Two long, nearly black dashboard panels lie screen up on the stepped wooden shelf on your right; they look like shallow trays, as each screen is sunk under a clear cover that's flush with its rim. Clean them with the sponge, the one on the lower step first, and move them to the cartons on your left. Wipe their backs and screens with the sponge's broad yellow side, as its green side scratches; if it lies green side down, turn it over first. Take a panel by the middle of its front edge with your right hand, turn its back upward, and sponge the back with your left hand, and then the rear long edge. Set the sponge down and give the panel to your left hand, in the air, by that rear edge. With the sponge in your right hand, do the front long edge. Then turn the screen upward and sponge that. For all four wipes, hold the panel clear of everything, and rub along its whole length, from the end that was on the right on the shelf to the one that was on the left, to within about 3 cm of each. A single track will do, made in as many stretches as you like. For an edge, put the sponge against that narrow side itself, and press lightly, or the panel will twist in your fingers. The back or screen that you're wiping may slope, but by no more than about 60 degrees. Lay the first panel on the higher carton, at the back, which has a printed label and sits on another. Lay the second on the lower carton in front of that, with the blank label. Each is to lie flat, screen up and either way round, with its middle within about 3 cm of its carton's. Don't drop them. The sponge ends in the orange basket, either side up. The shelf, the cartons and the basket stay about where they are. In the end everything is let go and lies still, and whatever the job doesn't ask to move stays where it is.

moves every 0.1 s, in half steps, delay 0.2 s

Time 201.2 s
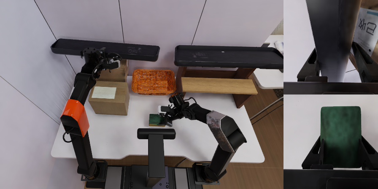C557 R521710338428570503504500600051 L452644409510529595496596471053

R498510499
R498508499
R498508499
R498508499
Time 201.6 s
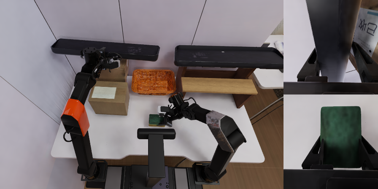C557 R521710338428570503504500600051 L452644409510529595496596471053

R498508499
R498508499
R498508499
R498508499
R498508499
R500508497
R498506499
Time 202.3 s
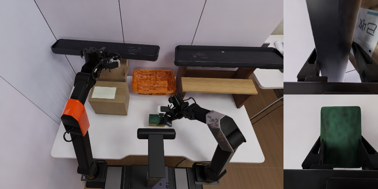C557 R521711338428570502504500600051 L452644409510529595496596471053

R498506499
R500506497
R500506497
R498506499
R498504499
R500504497
R500506497
R498506499
R498504499
R498514496 L499506504
R497524498 L499510509498500499490
R497542498500498497490 L499520519494500498490
R497556498 L498528526492500497490
R498552496 L499530524494500498490
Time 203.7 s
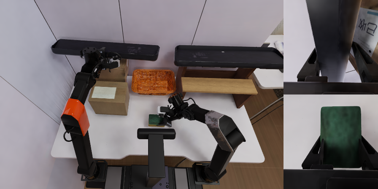C557 R521713339428570503503499600051 L452645410510530595497595470053

R499542494 L500530517
R500528497 L501522508
R498522499 L500514503
R498518499 L500508500
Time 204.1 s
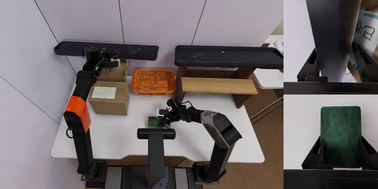C557 R520720338429570502503500600051 L452650413511533594498594467053

R500518500 L500504497
R500518500 L501502496
R500518500 L501504496
R501514498 L500508497497500500490
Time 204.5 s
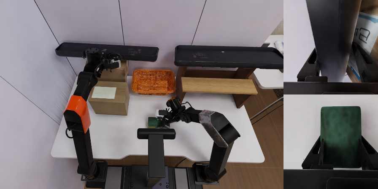C557 R520722339429570502503500600051 L452652414511532594498595468053

R501510498 L500512497
R500506497 L501510498
R500506497 L501510498
R500506500 L500510497
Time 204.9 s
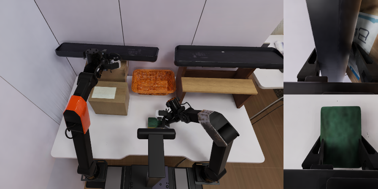C557 R520723339429570502503500600051 L452652414511532594498595468053

R500506500 L501510498
R501506498 L501508498
R501506498 L501508498
R500506500 L501508498
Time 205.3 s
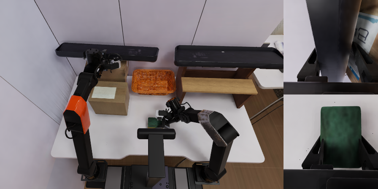C557 R520723339429570502503500600051 L452652414511532594498595468053

R500506497 L501508498
R500506497 L501508498
R501504498 L501508498
R501504498 L501508498
R501504498 L501508498
R500504500 L501508498
R500504500 L500508497
R500504500500498500540 L500510500
R500506497500498500540 L500512503
R500506497498500499536 L500510503
R501504498498500499516 L500510503
R501494498 L500510503
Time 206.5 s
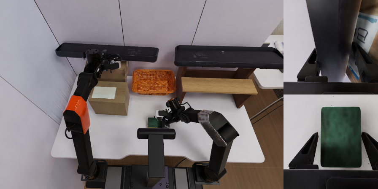C557 R520723339429570502502499600090 L452652414511532594498595468053

R500484500 L500510503
R500460500 L500512503
R500440500 L500512503
R506428502506500502500 L500512503
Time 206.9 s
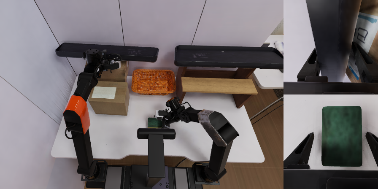C557 R520722338430572500502502600093 L452652414511532594498595468053

R512424504509502504500 L500510503
R537432507520506500500 L500510503
R561440512530510497500 L500510503
R588430512539516494500 L500512503
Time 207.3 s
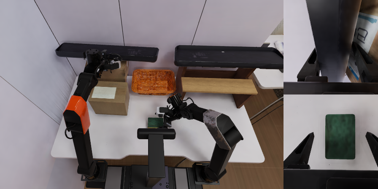C557 R523712339431572504503497600093 L452652414511532594498595468053

R606424511546518491500 L500510503
R616414511553522492500 L500510503
R622410510556524491500 L500510503
R620410509557524490500 L500510503
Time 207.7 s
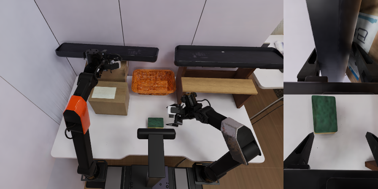C557 R545699344440571536514465592093 L452652414511532594498595468053

R618410512557526487500 L500510503
R613412515556528484500 L500510503
R609414520555528483500 L500510503
R607416534553528482500 L500510503
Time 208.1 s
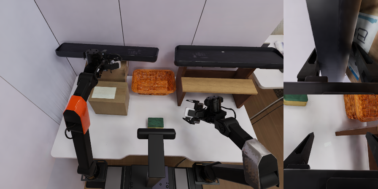C557 R565686348454560566521436573093 L452652414511532594498595468053

R609418548553528479500 L500510503
R607422561547526477500 L500510503
R605428567544526477500 L500510503
R598434572539524477500 L500510503
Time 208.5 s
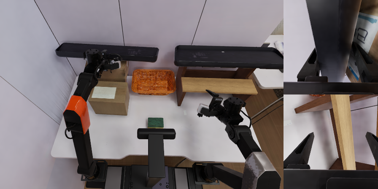C557 R587671357476537590520411542093 L452652414511532594498595468053

R598448576534522478500 L502510501
R587460571529518481500 L502510501
R578466562525516483500 L500510500
R562476550518512486500 L500510500
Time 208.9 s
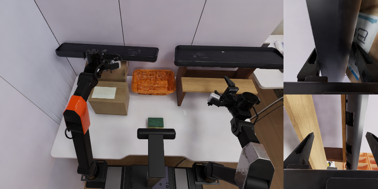C557 R605657370494513599509401513093 L452652414511532594498595468053

R552480541515510489500 L502510501
R536488529509506494500 L500510500
R526496519505504496500 L500510500
R512500511 L500510500
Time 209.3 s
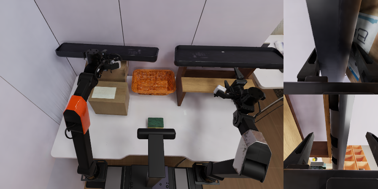C557 R615651378502501600501400501093 L452652414511532594498595468053

R505502506 L500510500
R502502504 L500510500
L500510500
L500510500
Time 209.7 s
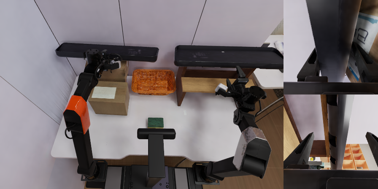C557 R616651379502500600500400500093 L452652414511532594498595468053

L500510500
L500510500
L500508500
L500510500
L500508500
L500508500
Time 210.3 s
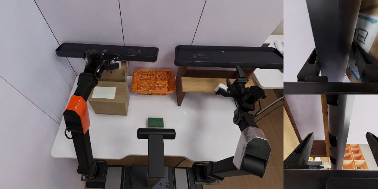C557 R617651379503500600500400500093 L452653414511532594498595468053

L500508500
L500510500
L500508500
L500510503
L500512503
L500512503
L500512503
L500512503
L500512503
L500512503
L500510503
L500510503
L500508500
L500508500
L500508500
L500506500
L499506502
L499506502
L500508500
L500508500
L500508500
L500508500
L499508502
L499506502
L500508500
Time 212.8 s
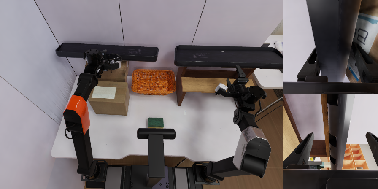C557 R617651379503500600500400500093 L452653414511531594498595469053

L500508500
L500506500
L499506502
L500508500
L500508500
L500508500
L500508500
L500508500
L500508500
L499508502497500500540
L499508504498500499540
L500506503499500502535
L500510500496500502515
L499514492493500502500
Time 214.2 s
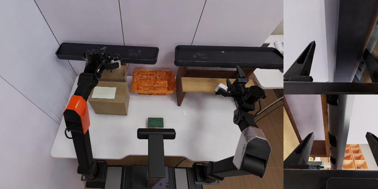C557 R617651379503500600500400500093 L452651415511528595500596471091

L499512482493500502500
L499510474493500502500
L498510466493500502500
L496512465493500502500
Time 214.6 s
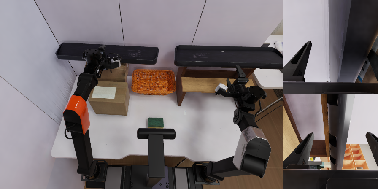C557 R617651379503500600500400500093 L451650414511528595500596472093

L497510463493500502500
L497512463493500502500
L497510463495500504500
L497508456
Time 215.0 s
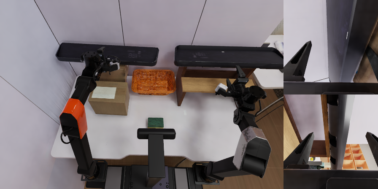C557 R617651379503500600500400500093 L450650408511528595500596471093

L497506450495500504500
L498496442
L498488432
L514492433494504498500
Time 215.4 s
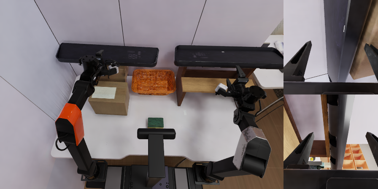C557 R617651379503500600500400500093 L450650401511530595500595470093

L529500440491508491500
L552520439482514487500
L567536435476518485500
L586550429470522483500
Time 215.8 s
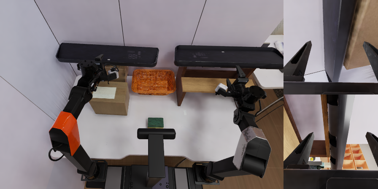C557 R617651379503500600500400500093 L454650390516534593505594465093

L598560423465524480500
L606572424461524479500
L603578427459524482500
L601588430456526485500
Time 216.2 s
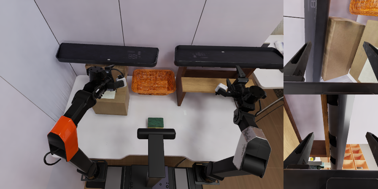C557 R617651379503500600500400500093 L473659378536547580515582445093

L598594433455524487500
L594606435453522490500
L593610434451522492500
L590612435450522493500
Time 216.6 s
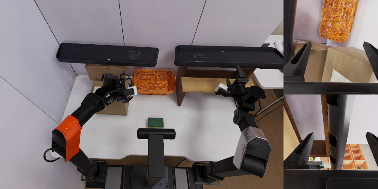C557 R617651379503500600500400500093 L492673365555560558516561422093

L587612435451522496500
L582610436452520497500
L577608435454518499500
L567596442458516499500
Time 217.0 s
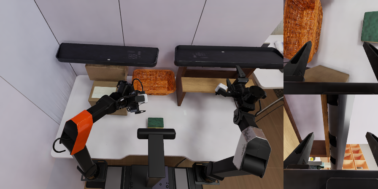C557 R617651379503500600500400500093 L509690353567568529508532406093

L558586448464514501500
L544572457472512502500
L534562460476510502500
L520548473482508504500
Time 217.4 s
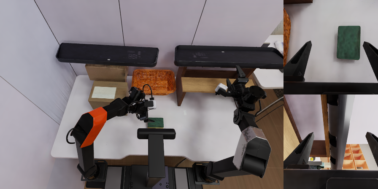C557 R617651379503500600500400500093 L521703343572569507501509400093

L514536478489506505500
L505524486494504505500
L500516490496504505500
L498512493
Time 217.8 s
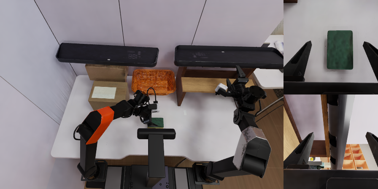C557 R617651379503500600500400500093 L525708340572569500498502400093

L498510493
L496510492
L496510492
L496506495
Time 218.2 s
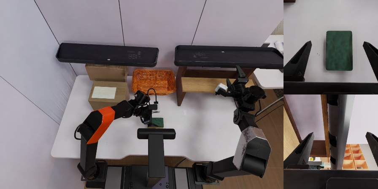C557 R617651379503500600500400500093 L525709340572570499498501400093

L498506496
L498506496
L498508496
L496508495
L496506495
L498504496
L498504496
L498506496
L498506496
R501500508 L496512495
R503500520 L498520493
R504502542 L496536492
R505506561 L494548491
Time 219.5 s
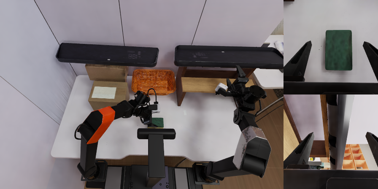C557 R617651381503499600500400499093 L525710340572570500498501400093

R505510571 L494556488495502506500
R507512572 L494556488495502506500
R504510560 L494548491
R503510547497502500500 L494540491
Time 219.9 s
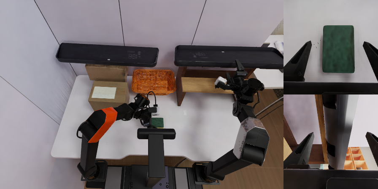C557 R619650393503499600500400499093 L524719339571570499498500400093

R500510534 L496530492
R498506526 L496524492
R498506516 L498518493
R500504507 L496512495
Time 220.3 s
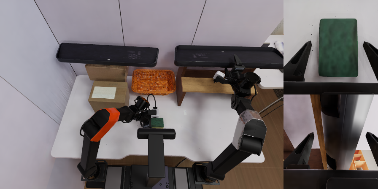C557 R619651399504499600500400499093 L524723339571571499498500400093

R498504503 L496508495
R496504502 L496506495
R496504502 L496508495
R496504502 L496506495
R497504500 L496506495
R497504500 L496508495
R499504502 L496506495
R497504500 L496506495
R497504500 L496506495
R499504502 L496506495
L496506495
R497504500 L498506496
R497504500 L500504497
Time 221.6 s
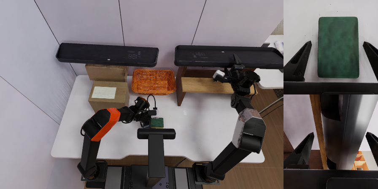C557 R619651399504499600500400499093 L524723339571571498497500400093

R497504500
R497502500
hold
R499502502500500500460 L498502499500502500460
R499502502500500500460 L498502499500502500460
